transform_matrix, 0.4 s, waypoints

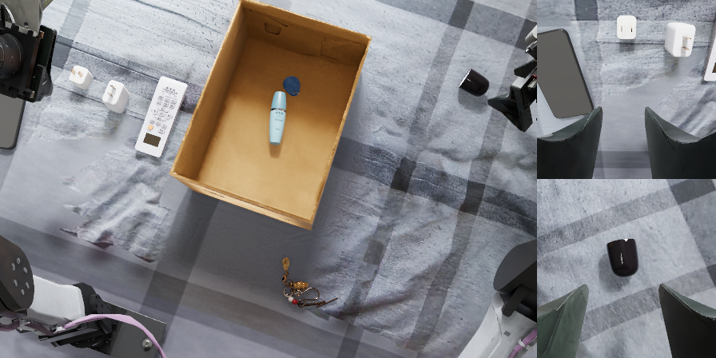R 560 -236 86, 30 74 -60, 92 -39 -2, 66. L 305 431 155, 37 -1 -93, 0 -100 1, 40. Camera 140 13 965, 17 6 -98, 33 -94 0
right matrix: 0.243 0.922 0.302 0.560 0.545 -0.387 0.744 -0.236 0.803 -0.016 -0.596 0.086; gripper: 0.066
left matrix: 0.927 -0.003 0.374 0.305 0.002 -1.000 -0.014 0.431 0.374 0.014 -0.927 0.155; gripper: 0.040

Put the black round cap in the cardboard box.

right matrix: 0.239 0.923 0.301 0.558 0.531 -0.383 0.756 -0.234 0.813 -0.021 -0.582 0.089; gripper: 0.067
left matrix: 0.927 -0.004 0.376 0.305 0.002 -1.000 -0.015 0.431 0.376 0.015 -0.927 0.155
